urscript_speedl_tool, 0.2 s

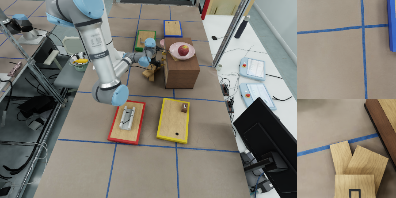R 44 941 1001, 8 97 24, 95 0 -32, 88. L 147 774 1955, -4 99 10, -13 10 -99, 88. Camera 1006, 1 82 57, 100 -1 0

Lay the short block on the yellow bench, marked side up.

speedl(in_tool([0.000, 0.000, 0.009, 0.00, 0.00, 0.00]), a=5) # right
rq_move(0) # right
speedl(in_tool([0.000, 0.000, 0.000, 0.00, 0.00, 0.00]), a=5) # left
rq_move(1) # left
